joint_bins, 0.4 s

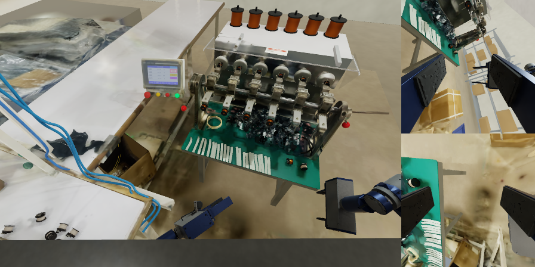R joints -106 44 87 -126 28 86 130, 377 -442 118, 31 -14 -94, -92 21 -34, 86. L joints -67 -89 147 -89 -7 -9 -39, 366 -70 193, 56 -82 -9, -30 -30 90, 56. Torso joints 646. Base. Camera 119 -2 849, 65 1 -76, 0 -100 -2

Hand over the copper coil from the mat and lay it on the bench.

128 128 128 128 128 128 128 255 128 128 128 128 128 128 128 165 128 142 123 133
